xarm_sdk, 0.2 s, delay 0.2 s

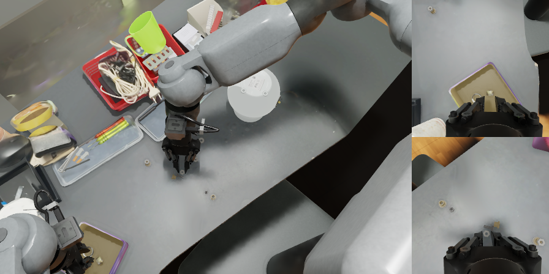R 407 59 16, -20 27 -94, 80 61 0, 18. L 401 353 108, -2 -10 -99, -97 26 0, 21. Camera 169 229 973, 25 -27 -93, -74 -67 0
right.set_servo_cartesian([406.7, 58.5, 15.8, 180.0, -19.7, 127.3])
right.set_gripper_position(169)
left.set_servo_cartesian([401.1, 352.9, 107.8, -179.8, -6.0, -105.2])
left.set_gripper_position(202)

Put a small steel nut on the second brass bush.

right.set_servo_cartesian([406.1, 59.0, 12.0, 180.1, -19.7, 127.1])
right.set_gripper_position(173)
left.set_gripper_position(201)
